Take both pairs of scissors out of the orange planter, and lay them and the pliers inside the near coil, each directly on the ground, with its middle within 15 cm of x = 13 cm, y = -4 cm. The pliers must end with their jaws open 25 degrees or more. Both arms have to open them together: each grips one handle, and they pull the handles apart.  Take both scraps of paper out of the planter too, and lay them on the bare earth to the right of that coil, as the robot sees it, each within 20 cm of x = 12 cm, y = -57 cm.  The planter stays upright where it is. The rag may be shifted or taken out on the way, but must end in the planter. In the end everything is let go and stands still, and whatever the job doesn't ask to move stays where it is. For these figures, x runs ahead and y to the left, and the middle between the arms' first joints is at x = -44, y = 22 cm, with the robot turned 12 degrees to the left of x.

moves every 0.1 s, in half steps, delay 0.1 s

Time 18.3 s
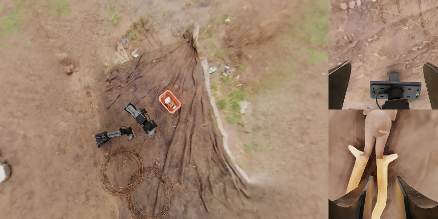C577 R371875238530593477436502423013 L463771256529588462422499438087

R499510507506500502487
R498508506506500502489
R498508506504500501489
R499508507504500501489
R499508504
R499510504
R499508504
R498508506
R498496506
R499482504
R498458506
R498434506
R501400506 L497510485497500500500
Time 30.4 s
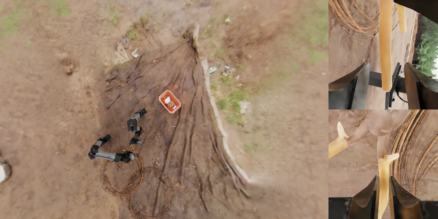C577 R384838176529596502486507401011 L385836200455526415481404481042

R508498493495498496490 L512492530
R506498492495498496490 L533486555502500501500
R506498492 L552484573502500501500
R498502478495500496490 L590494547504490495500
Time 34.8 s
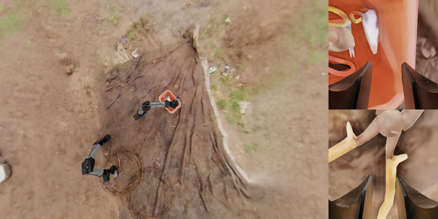C577 R325874116532594486462499407027 L538823332553581523562481424035

R495506509 L492542545504494514500
R495506509 L493540531502496514500
R495506509 L495538519500498513500
R495506509 L497536510500498513500
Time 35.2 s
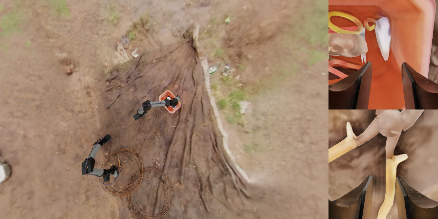C577 R325874116532594486462499407027 L538824337551582527564484425035

R495506509 L495536506498498512500
R494506511 L495536506498498512500
R495506509 L495538506500498510500
R495506509 L495534506500498510500
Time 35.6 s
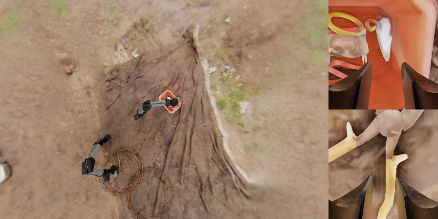C577 R325874116532594486462499407027 L538825337550582527565485425035

R494506511 L493522505499498507500
R495506509 L496508505
R495506509 L500496503
R495506509 L503494503
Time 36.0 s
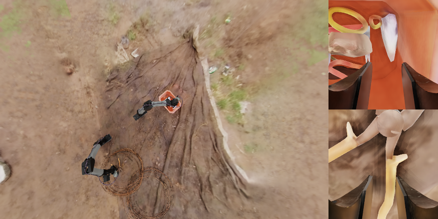C577 R325874116532594486462499407027 L537829338546585527566488426035

R495506509 L502496501
R495506509
R494506511
R490492512 L513508497502506494500
R484476513 L528518494502512488500
R478446518 L538544487503520487500
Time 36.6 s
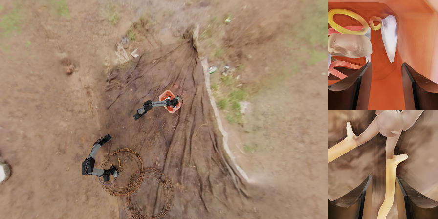C577 R325874116532594486462499407027 L537828338547584527565488425035

R471416520 L542574480501526486500
R475378516 L535608472499528492500
R484350500 L531624468498528493500
R498348493496500499500 L523614472497520495500
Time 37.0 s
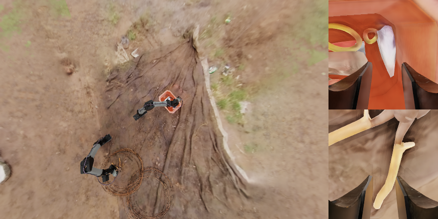C577 R323867121530595491464503407027 L541838339552582526559488420035

R512356489494498498500 L514600476495514493500
R532384498493492497500 L512574479495510493500
R548410510494486498500 L509560479495508493500
R560432515493482497500 L508550481497508495500
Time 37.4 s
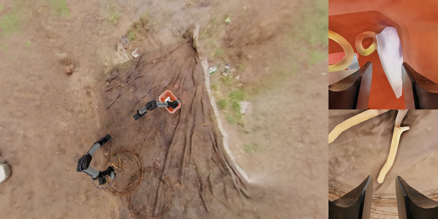C577 R325853122530595493466504406027 L541853338551583523556488418035

R562440509491482495500 L502550478495506496500
R551442497488486496500 L499544479494506498500
R543442488487490494500 L492538478494506501500
R532442480485494493500 L492532478494506501500
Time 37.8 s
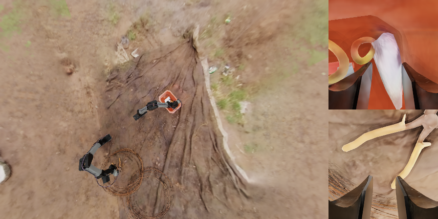C577 R332853128530596498475506403027 L543856338553581523555487418035

R523444475485498493500 L490530477495506503500
R515444471485500493500 L489528478495506503500
R514444470485500493500 L489528478495506503500
R514444470485500493500 L491526480496506502500
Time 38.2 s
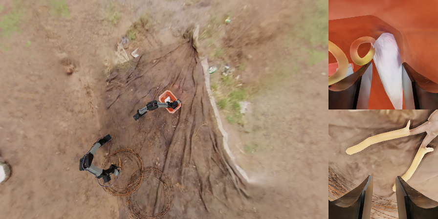C577 R334852129530596499477506403027 L543857337554581522555486418035

R514444470485502493500 L491522485497504503500
R513448474488502493500 L495514491497502503465
R507462482491500495500 L498506496499502502465
R502484494 L498502499500500500482
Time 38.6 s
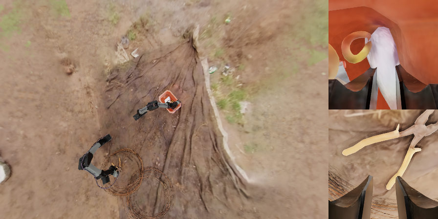C577 R336845125533594492477500403027 L542860336553582520554485417019

R497502503 L498500499500500500482
R496508505 L498500499500500500482
R497508503
R499506502
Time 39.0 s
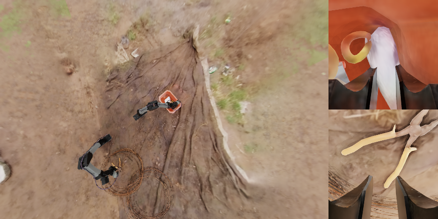C577 R336845125533594492477500403027 L542860336554582520554485417018

R499506502
R499506502
R499506502
R499506502
R499506502
R499506502
R499506502
R499506502
R499506502
R499506502
R499506502
R499506502
R499506502
R499504502
R499506502
R499506502
R499504502
R499504502
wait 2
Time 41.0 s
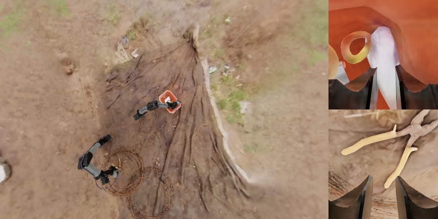C577 R336845125533594493478500403027 L542860336554582520554485417018

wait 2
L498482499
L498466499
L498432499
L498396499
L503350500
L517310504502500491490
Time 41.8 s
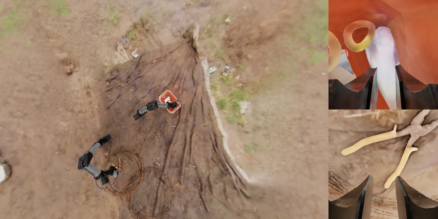C577 R336845125532594493478501403027 L538858335549585519554487417018

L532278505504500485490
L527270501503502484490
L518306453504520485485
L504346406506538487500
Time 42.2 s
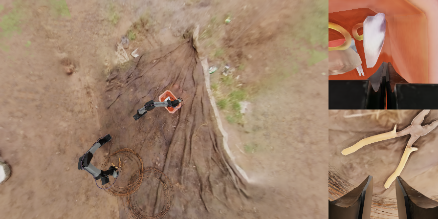C577 R336845125532594493478501403027 L542834335552583519553486416000

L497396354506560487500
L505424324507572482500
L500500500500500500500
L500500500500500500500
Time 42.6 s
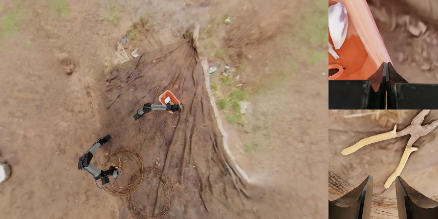C577 R336845125532594493478501403027 L541825313555583506529487405000

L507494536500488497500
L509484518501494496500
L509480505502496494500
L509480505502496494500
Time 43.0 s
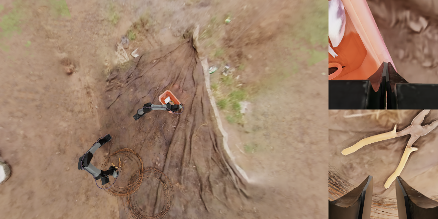C577 R336845125532594493478501403027 L540826315554584506531487406000

L509480505502496494534
L509480505502496494534
L509482505502496494525
L509482505502496494500
L510482503501498496500
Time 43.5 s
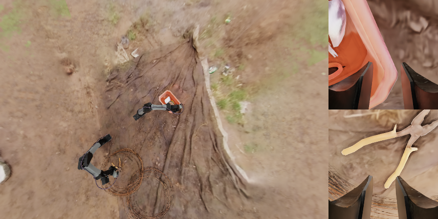C577 R336845125532594493478501403027 L540826315554584507531488406034

L509482502
L509482502
L506484515499490494500
L503486531498480496500
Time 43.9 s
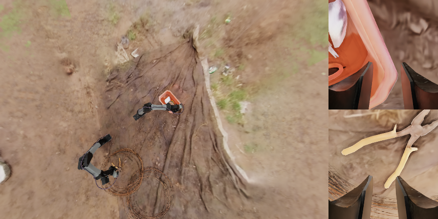C577 R336845125532594493478501403027 L540826316554584508532488406034

L498488550500470497500
L496488566500462497500
L493488576500458497500
L492488581500456497500
